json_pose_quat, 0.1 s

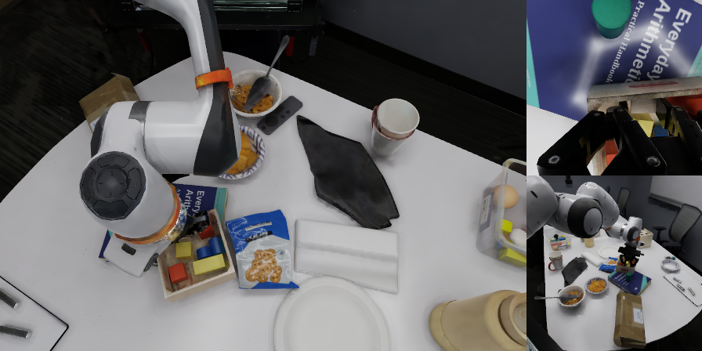R 726 -6 76, -15 -3 -99, -29 96 1, 35. Camera 922 167 732, -45 -2 -89, -2 100 -1
{"arm": {"position": [0.726, -0.006, 0.076], "rotation": [0.076, 0.147, -0.986, 0.006], "gripper": 0.035}}

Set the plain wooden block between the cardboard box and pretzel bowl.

{"arm": {"position": [0.728, -0.005, 0.073], "rotation": [0.074, 0.148, -0.986, 0.003]}}
